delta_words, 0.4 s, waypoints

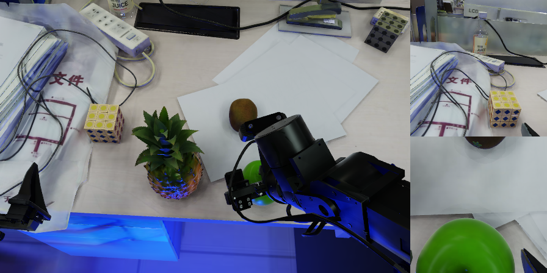R 100 544 219, -16 87 46, 95 1 31, 87. L -294 448 193, 10 7 99, 99 -4 -10, 88. Camera 603, 0 88 48, 100 0 0

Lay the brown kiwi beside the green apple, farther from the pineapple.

R right 20 up 50 away 30 tipnear 5 cw 5 tipleft 2 open 1 L right 0
